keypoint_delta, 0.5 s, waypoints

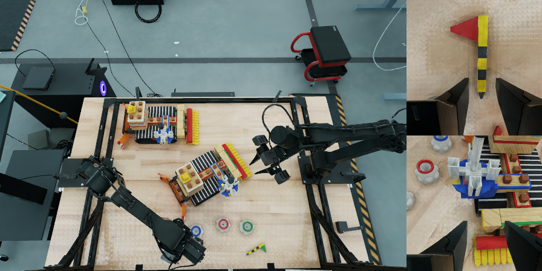R 191 837 273, -64 73 -23, -44 -10 89, 33. L -85 989 46, 0 100 0, -91 0 43, 25. Camera 1016, 0 90 43, 100 0 0

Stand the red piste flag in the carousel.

R500500500502501496498500504 L500511500523501489478501510
